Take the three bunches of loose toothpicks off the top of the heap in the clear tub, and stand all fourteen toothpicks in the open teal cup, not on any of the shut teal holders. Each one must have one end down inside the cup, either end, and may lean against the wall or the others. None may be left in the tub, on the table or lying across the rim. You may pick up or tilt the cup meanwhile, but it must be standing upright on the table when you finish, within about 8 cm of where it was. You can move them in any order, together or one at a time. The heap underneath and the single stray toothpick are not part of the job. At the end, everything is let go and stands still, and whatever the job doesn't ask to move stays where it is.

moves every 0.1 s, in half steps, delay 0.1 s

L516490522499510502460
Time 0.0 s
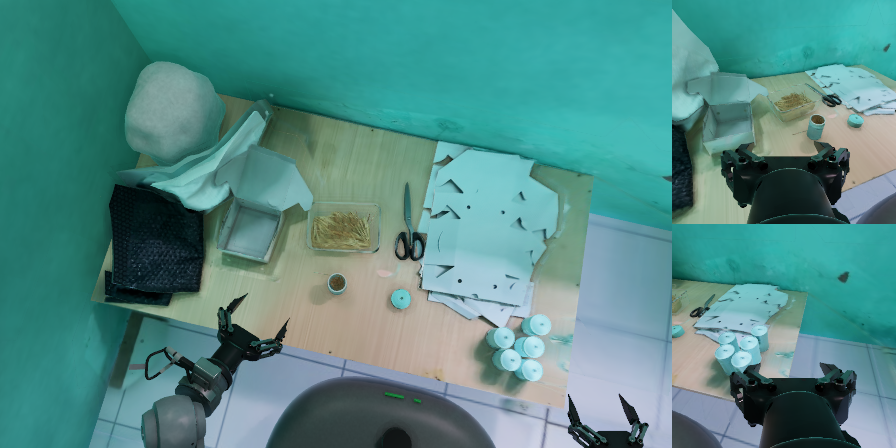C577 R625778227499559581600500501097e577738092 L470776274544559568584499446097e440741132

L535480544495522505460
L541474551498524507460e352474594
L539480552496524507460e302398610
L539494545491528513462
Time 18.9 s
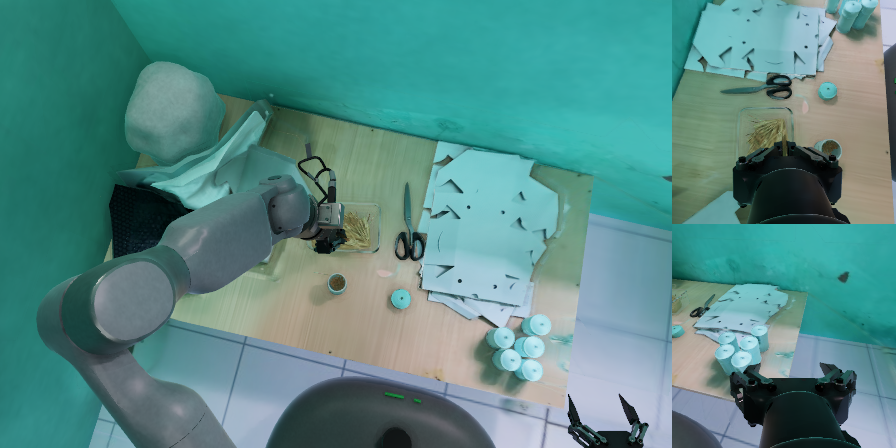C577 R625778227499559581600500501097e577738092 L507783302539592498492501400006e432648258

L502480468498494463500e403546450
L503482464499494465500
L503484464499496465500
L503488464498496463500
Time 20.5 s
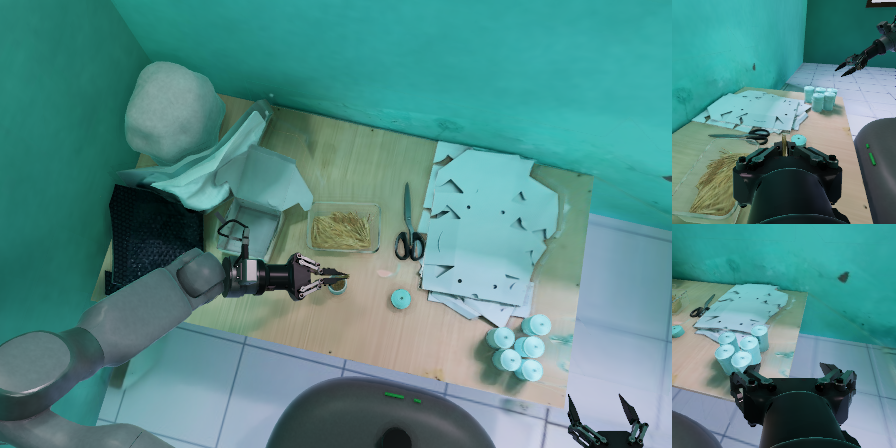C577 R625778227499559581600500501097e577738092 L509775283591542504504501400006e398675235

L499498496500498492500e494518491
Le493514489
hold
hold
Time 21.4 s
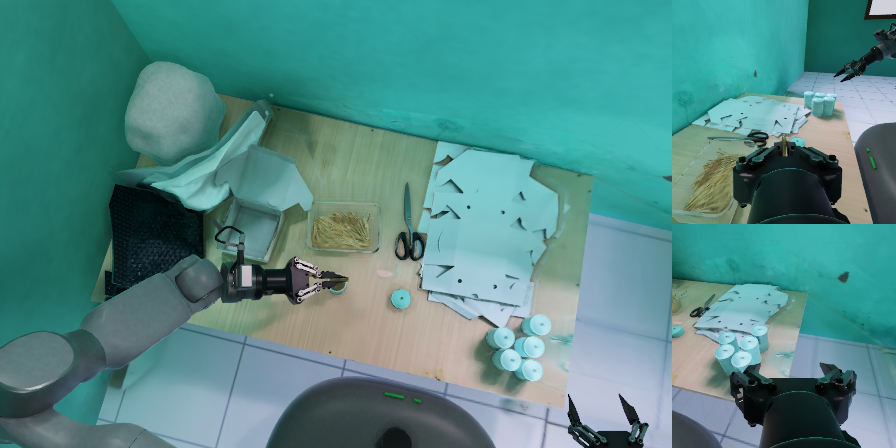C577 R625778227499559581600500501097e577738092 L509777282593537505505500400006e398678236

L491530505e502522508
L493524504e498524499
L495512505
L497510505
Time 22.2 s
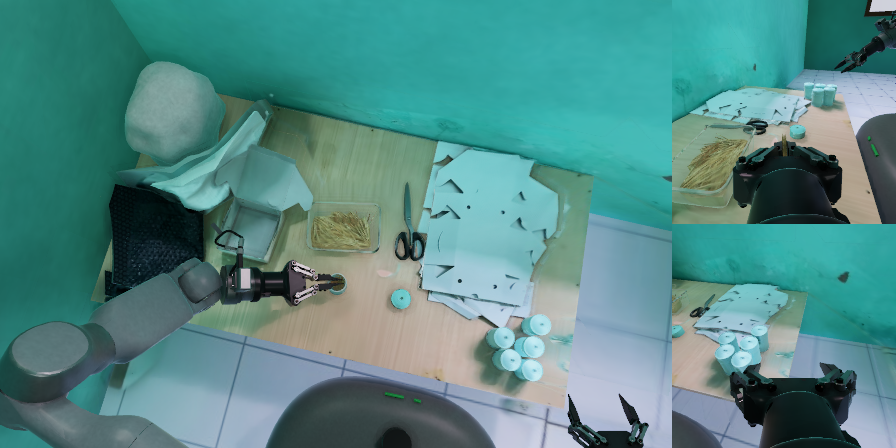C577 R625778227499559581600500501097e577738092 L507785282593538504505500400006e400683239

L497512503
L499508502
L499504504
Le496508493
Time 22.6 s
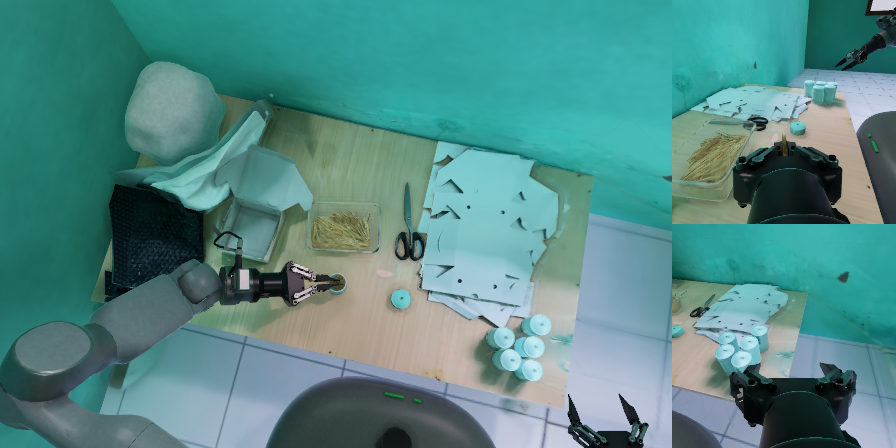C577 R625778227499559581600500501097e577738092 L506787282592538505505500400006e400684239

L501498504e496508493
hold
hold
hold
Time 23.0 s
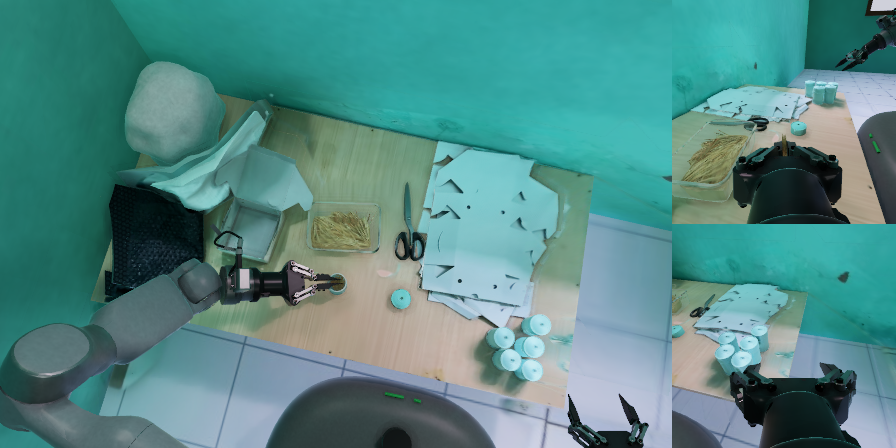C577 R625778227499559581600500501097e577738092 L506787282593538505505501400006e399685238

L500500500500500500514
L500500500500500500514
L500500500500500500510
hold
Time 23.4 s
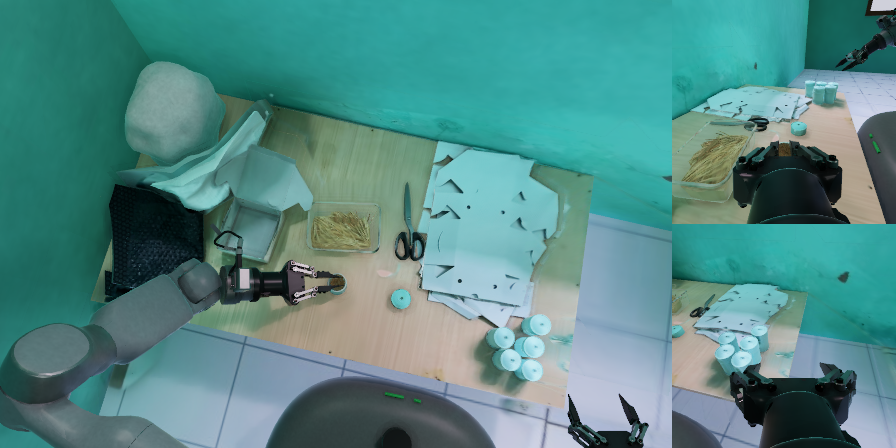C577 R625778227499559581600500501097e577738092 L506787282593537505505501400017e399685238

hold
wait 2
L500488508500502515500
L500476516500504531500
L510460528503506532500
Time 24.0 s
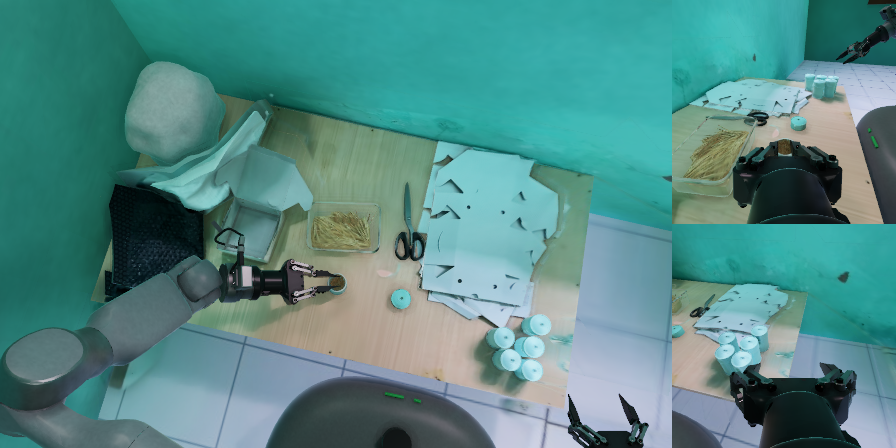C577 R625778227499559581600500501097e577738092 L505788283589546504504500400019e398684236

L514462529502508531500
L512470536505506532500
L511478539503506532500
L514484542503508532500
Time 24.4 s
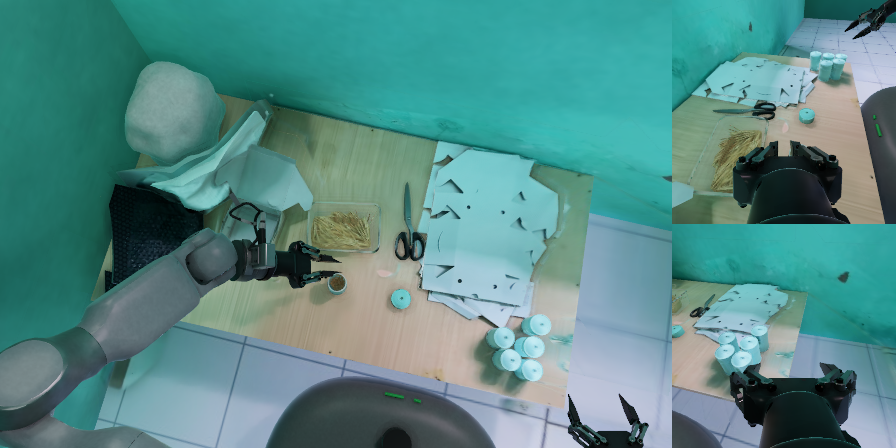C577 R625778227499559581600500501097e577738092 L505783290574567501500501400019e398679235

L511488547503508534500
L509494549501506535500
L508498552501506535500
L508502552501506535500
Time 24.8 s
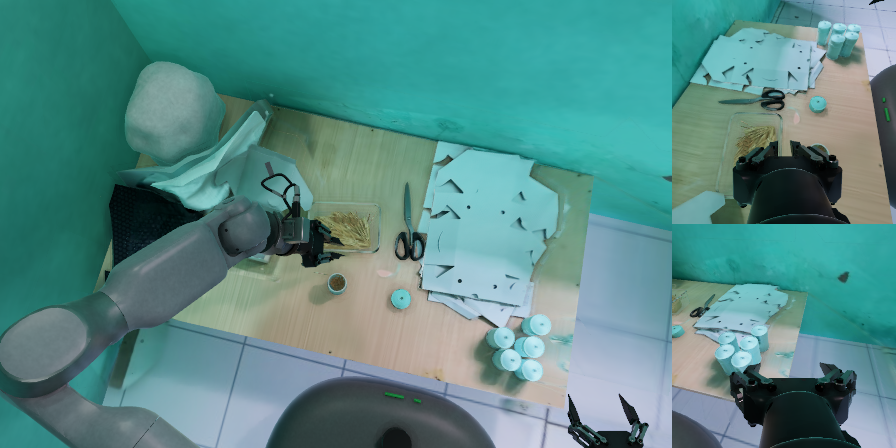C577 R625778227499559581600500501097e577738092 L506783298554584498495501400019e408670247

L506506552503504534500e575468562
L507510550503504534500e583472560
L506514544501506533500
L505508528501504518500
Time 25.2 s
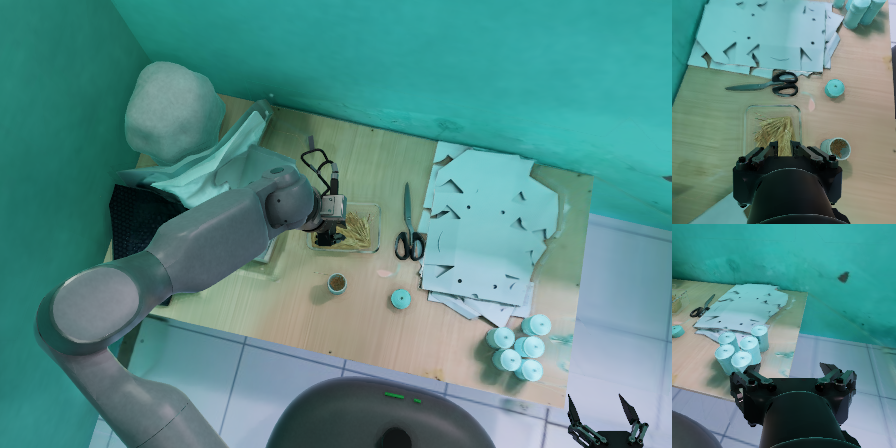C577 R625778227499559581600500501097e577738092 L507786308531595497491500400019e423663259

L502510524500502516500
L498516523500502523500
L506514523501504520500e577476531
L500510516501502512500e557476518
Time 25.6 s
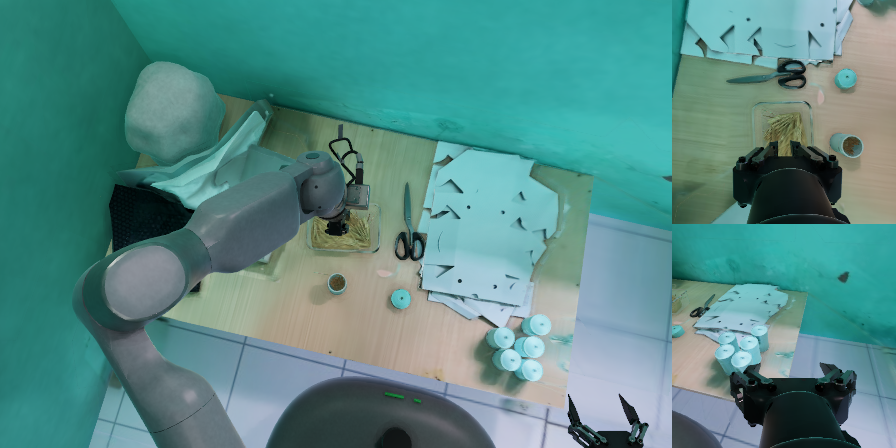C577 R625778227499559581600500501097e577738092 L507788312517599497489499401019e436660266

L495510514501502512500
L499508513501502512500
L503510510501502512500
L500512508501500512500
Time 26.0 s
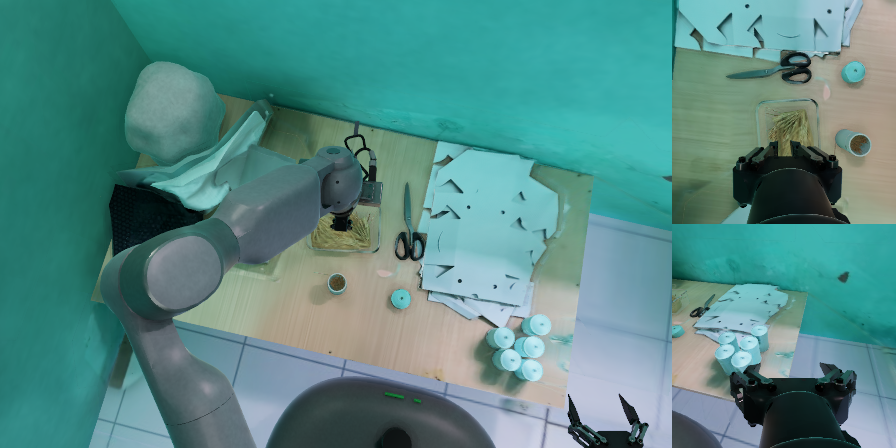C577 R625778227499559581600500501097e577738092 L507790315508600497487498401019e446657269

L500512508499502513500e559482511
L500510508499502511500e565478509
L498504509502502506500
L497500505
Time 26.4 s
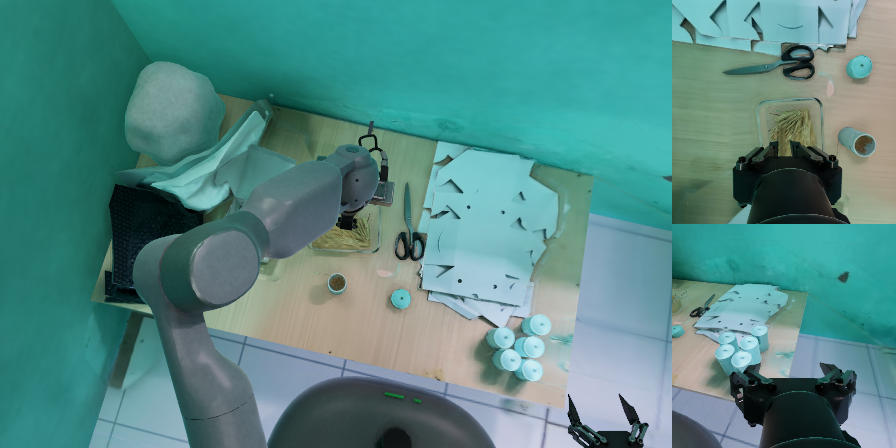C577 R625778227499559581600500501097e577738092 L507793316500600497486497401019e456655271

hold
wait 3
L508508500
L515514500
L514512498500502500500
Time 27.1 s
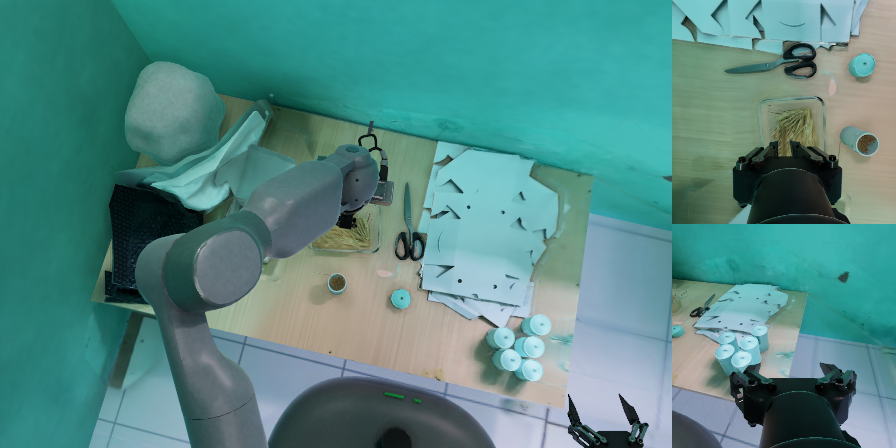C577 R625778227499559581600500501097e577738092 L507793316500600497486497401019e457655271

L511510501e534492503
L509510502e536490503
L501510504501504504500
L501510504
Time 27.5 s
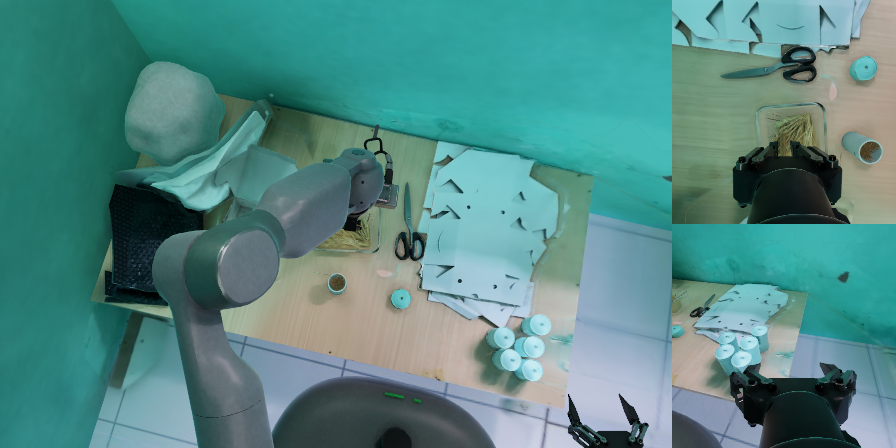C577 R625778227499559581600500501097e577738092 L509796316500600497485497401019e462655272

L502512501
L500512500
L501508502
Le515494500
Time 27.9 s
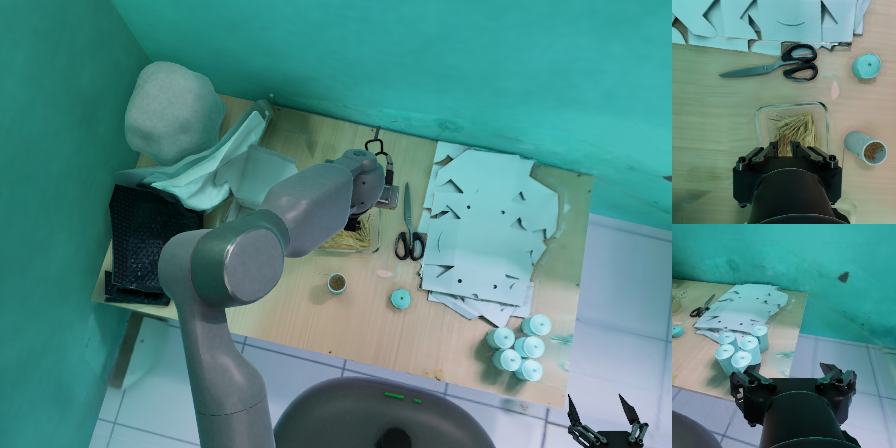C577 R625778227499559581600500501097e577738092 L509798316499600497484497401019e463656273

Le515494500
hold
hold
hold
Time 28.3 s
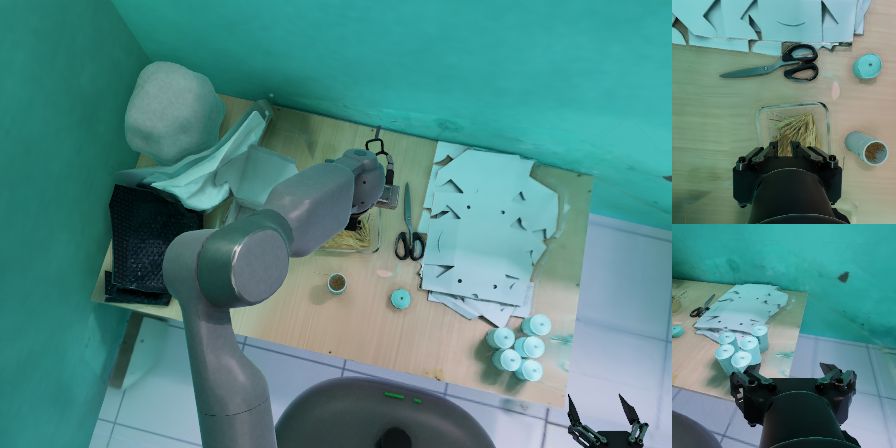C577 R625778227499559581600500501097e577738092 L509798316499600497484497401019e464655273

L500504500500500500489
L500504500500500500489
L499504498500500500493
hold
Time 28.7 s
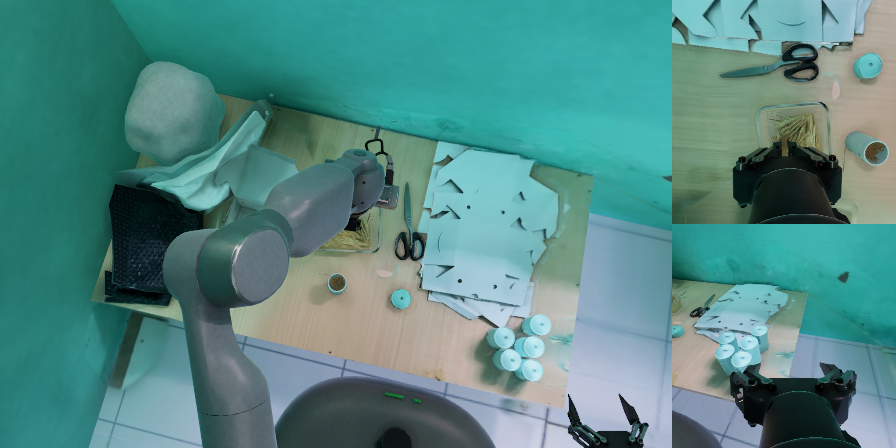C577 R625778227499559581600500501097e577738092 L509798316499600498484497401008e463655272

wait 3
L501478496498498486500
L502454493498494469500
L499444490500492463500
L503450481498494463500
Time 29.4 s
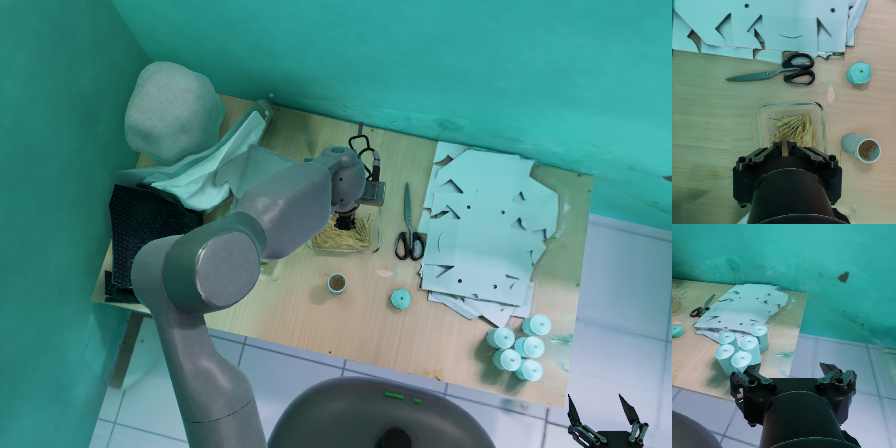C577 R625778227499559581600500501097e577738092 L509792315513599497487499401008e453653270

L504458468497494466500
L502462468499494465500
L500470461498496463500
L495476458499494465500
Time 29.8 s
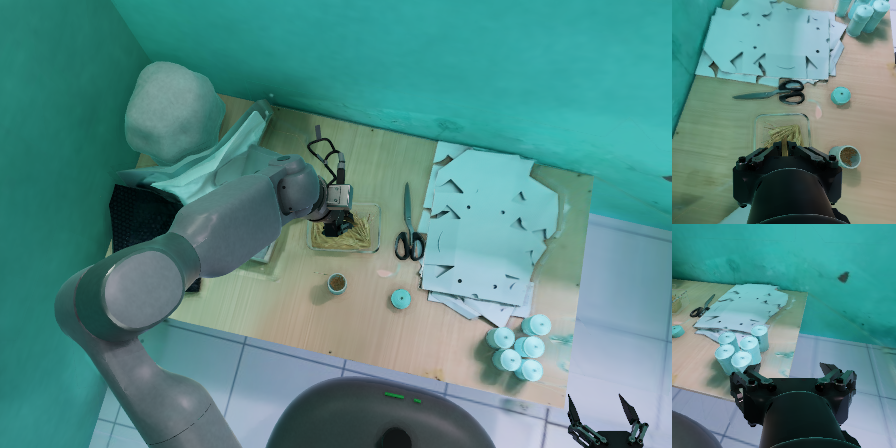C577 R625778227499559581600500501097e577738092 L511783310539592497491501400008e433653261

L496480455499494465500
L498482453499496465500e410546444
L495488452499494465500e413554441
L499488451498494463500
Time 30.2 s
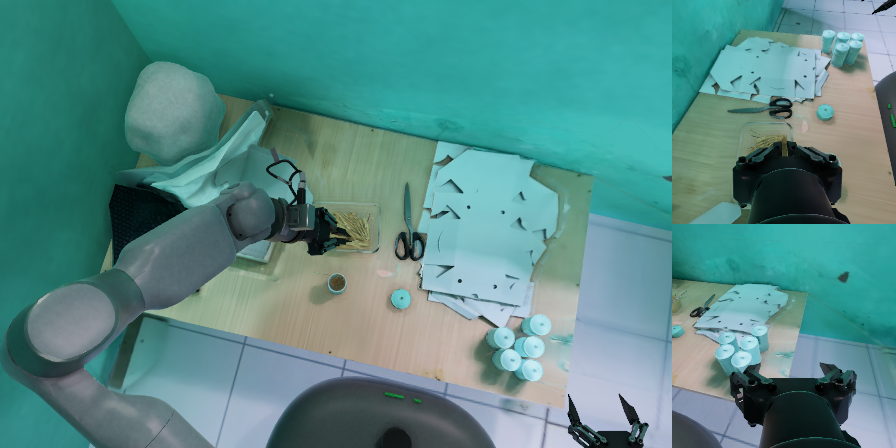C577 R625778227499559581600500501097e577738092 L510778301562579499495503400008e414660250

L496494449499494465500
L493498452497494468500
L495500468499498480500
L495502474500498484500
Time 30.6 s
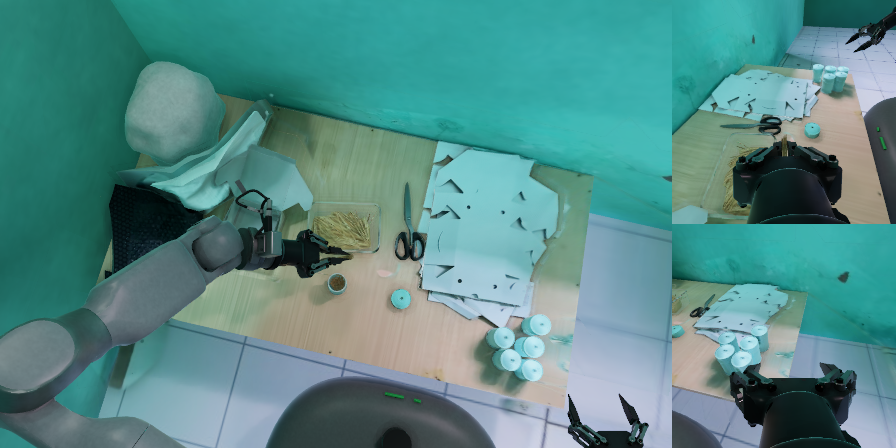C577 R625778227499559581600500501097e577738092 L510776292579561502500502400008e402670239

L499496473501498479500
L495504472497496480500
L495502483499498488500
L494502487499498490500
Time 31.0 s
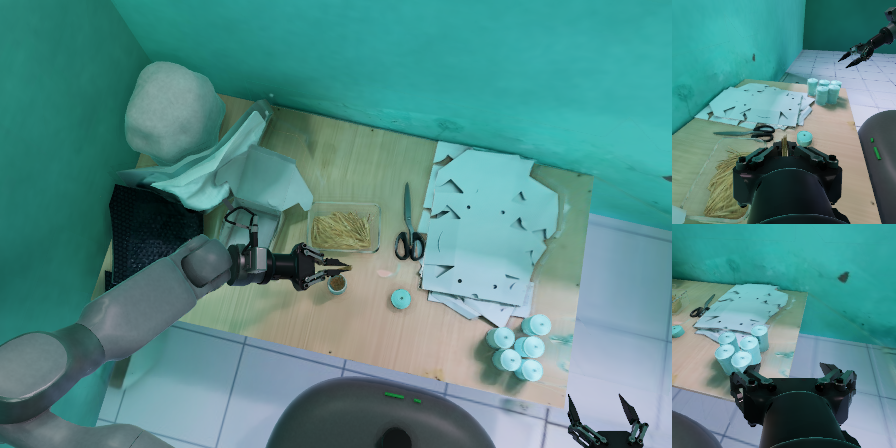C577 R625778227499559581600500501097e577738092 L510775287587550503502501400008e398675235

L497500488499498490500
L495504489499498490500
L495502491501498489500
L495502491499496490500
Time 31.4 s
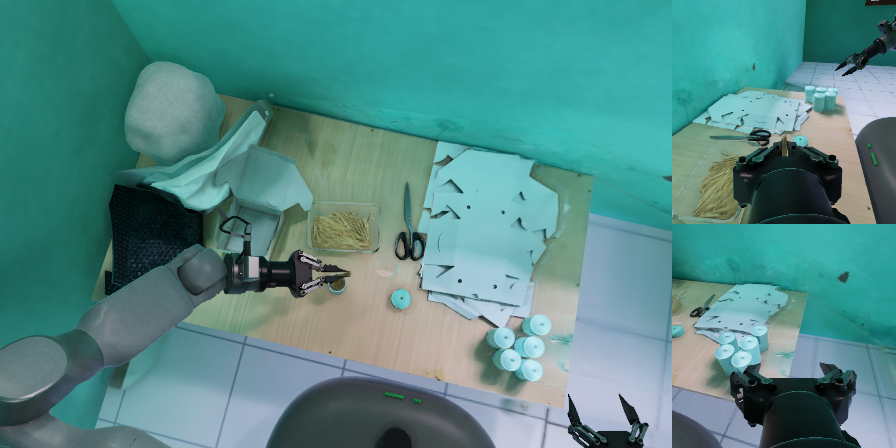C577 R625778227499559581600500501097e577738092 L510775284590543503503501400008e397677234

L495502491499498490500
L496502495500498494500
Le493512489
Le494510491
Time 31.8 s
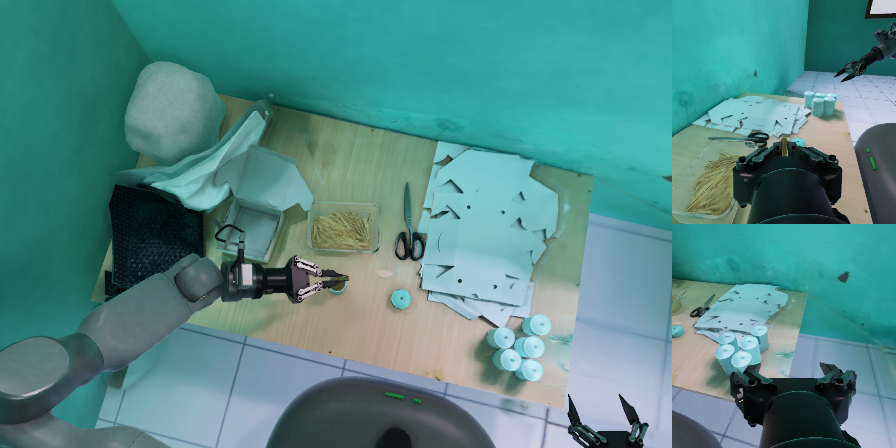C577 R625778227499559581600500501097e577738092 L509775283592538505505501400008e397679234

hold
hold
hold
L496516499
L491534498
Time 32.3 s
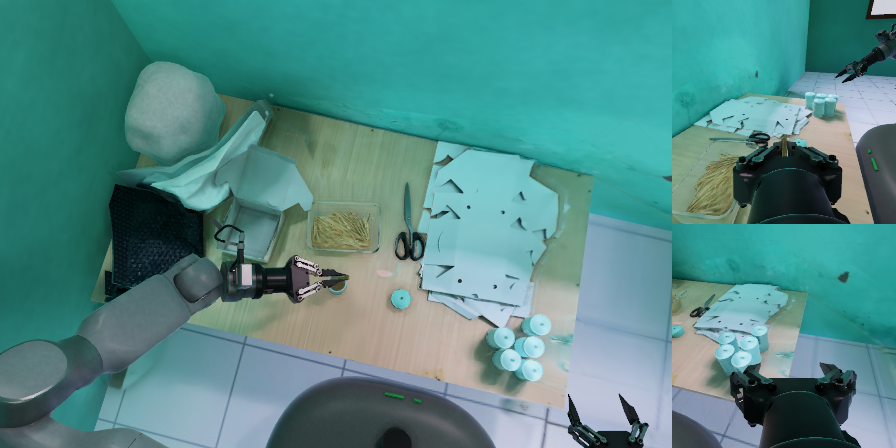C577 R625778227499559581600500501097e577738092 L509775282593537505505501400008e397680233

L490540501
L490532503
L493524504e502518506
L495514505e496518495
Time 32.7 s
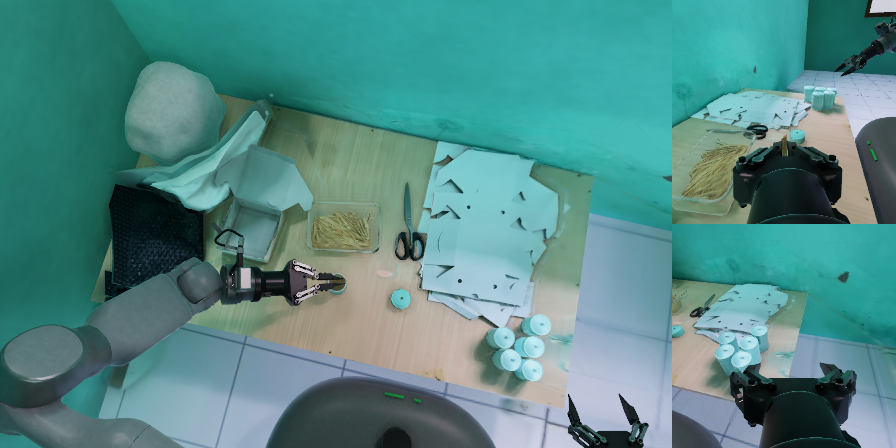C577 R625778227499559581600500501097e577738092 L508782282593538505505501400008e399681238

L495510504
L495512504
L496514501
L497512503
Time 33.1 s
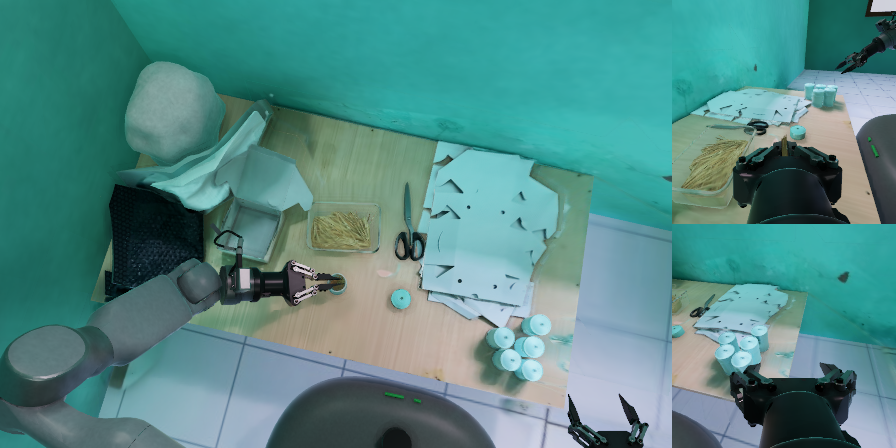C577 R625778227499559581600500501097e577738092 L507785282593538505505500400008e399683238

L497512503e497516497
L497512505e496518493
L495508504
L497504503
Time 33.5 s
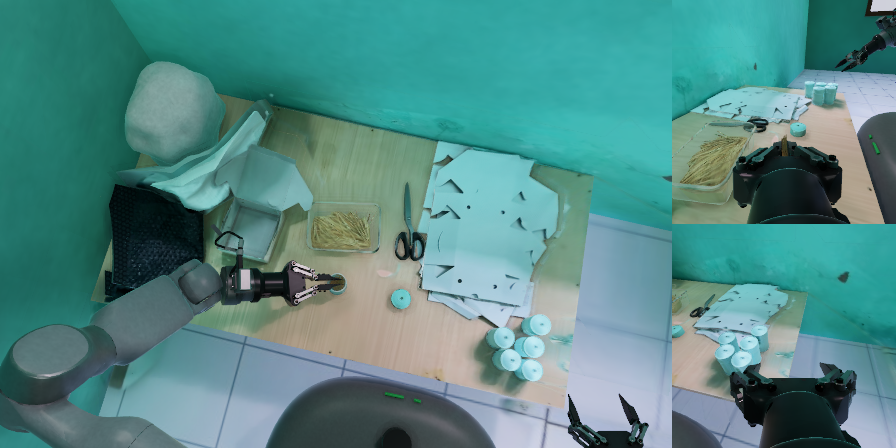C577 R625778227499559581600500501097e577738092 L507787282593537505505501400008e399685238

hold
hold
hold
L499500502500500500519
L498500501500500500519
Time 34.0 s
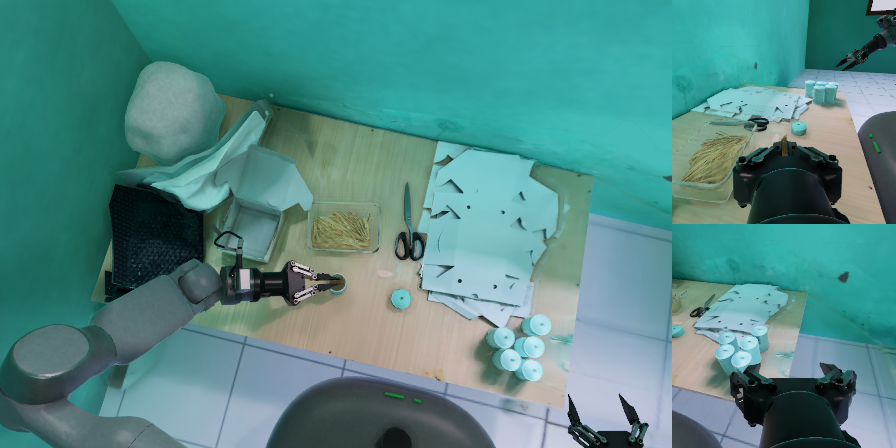C577 R625778227499559581600500501097e577738092 L506787282593538505505501400010e399686238

L500500500500500500513
hold
hold
hold
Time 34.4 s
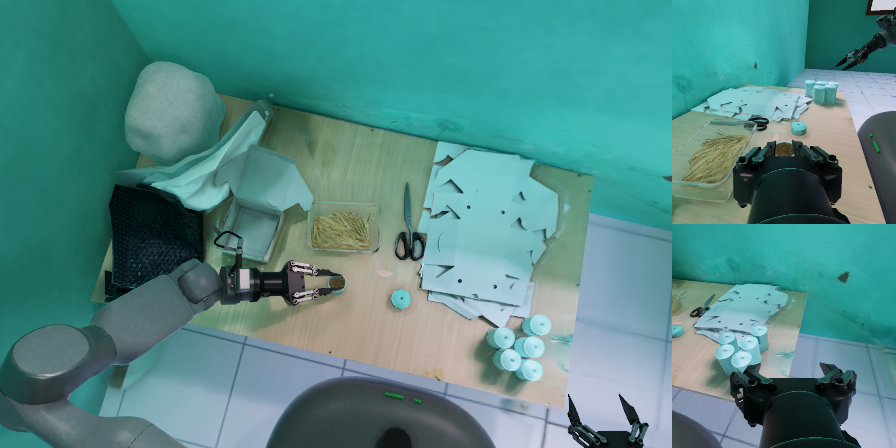C577 R625778227499559581600500501097e577738092 L506787282592538505505501400026e399685237

hold
L500486500
L501472502
L490444501
L479422498
L463414500
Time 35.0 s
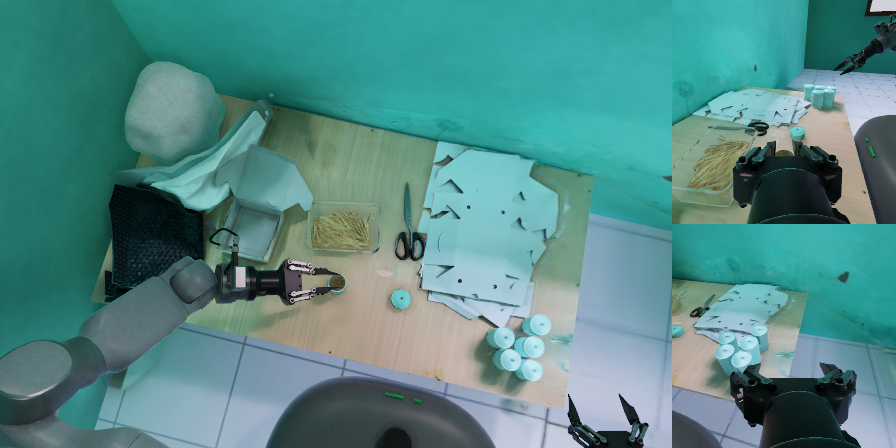C577 R625778227499559581600500501097e577738092 L504780282592538504505500400026e395685230

L456416498
L471450502
L495482504
L503498497
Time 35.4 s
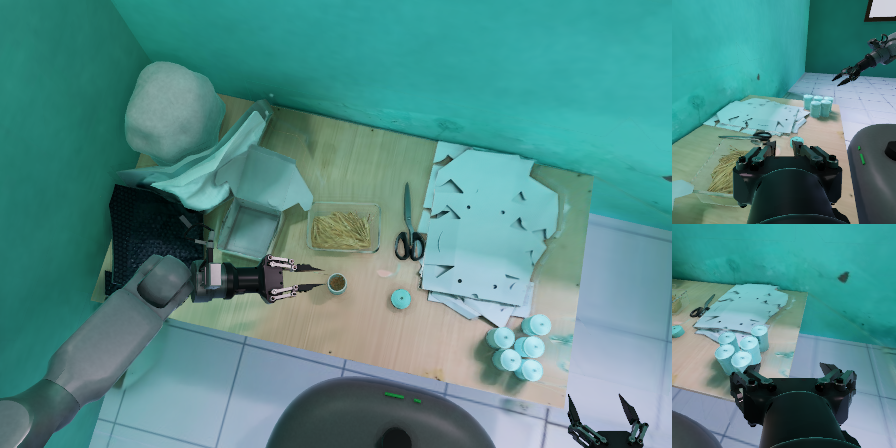C577 R625778227499559581600500501097e577738092 L497767282593538505506501400026e388687213

hold
hold
hold
hold
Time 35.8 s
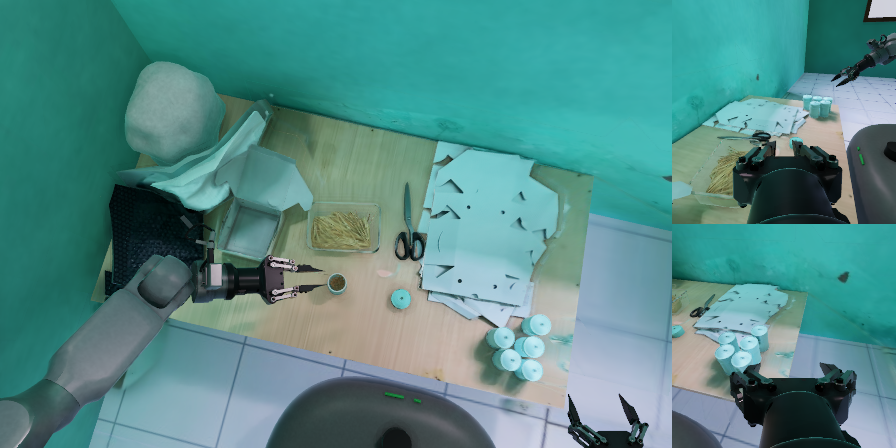C577 R625778227499559581600500501097e577738092 L497767282593538505505501400026e388687213

hold
hold
hold
hold
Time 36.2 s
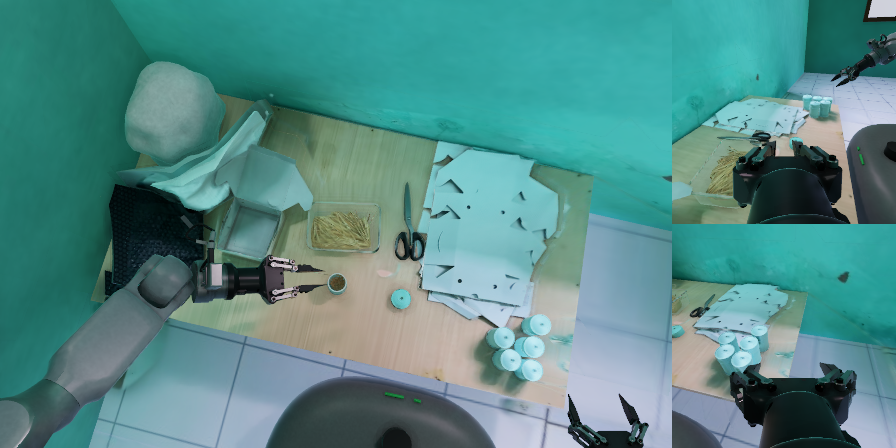C577 R625778227499559581600500501097e577738092 L498767282593538505505501400026e388687213

hold
hold
hold
hold
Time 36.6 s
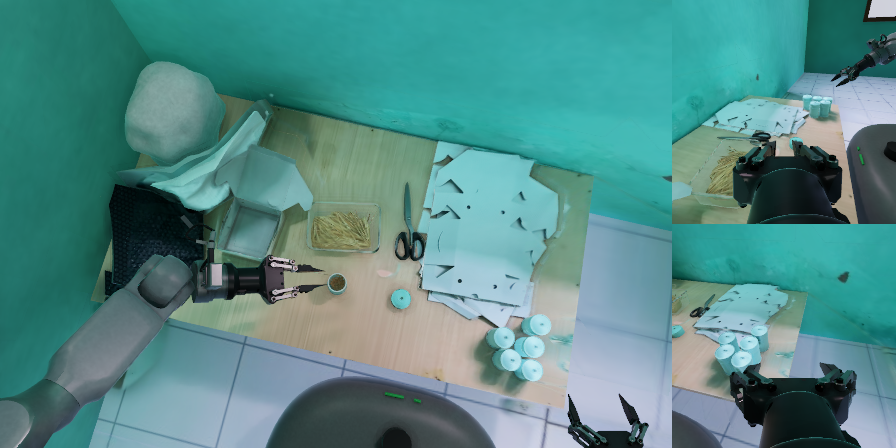C577 R625778227499559581600500501097e577738092 L498767282593538505505501400026e388687213

done
